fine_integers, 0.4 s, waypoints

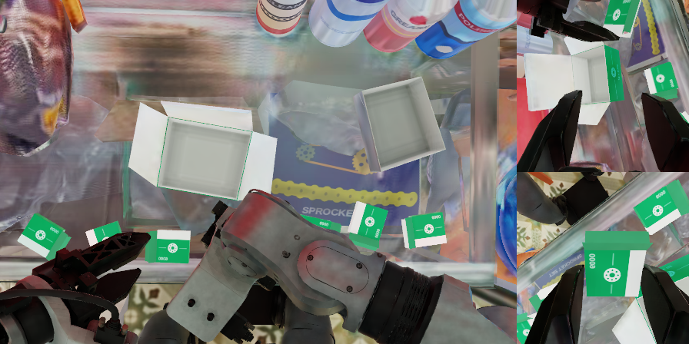R 224 -3 93, -22 13 -97, 59 81 -3, 37. L 221 91 138, 35 -63 -69, -75 26 -61, 45. Camera 301 3 699, 1 -5 -100, 3 -100 5
22414,-253,9320,-9025,-27435,-799,3705,22089,9132,13813,14549,-24729,12191,4534

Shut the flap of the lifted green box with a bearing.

22159,322,10016,-12346,-24790,-2256,2636,21239,7197,13316,9594,-26331,13872,4480
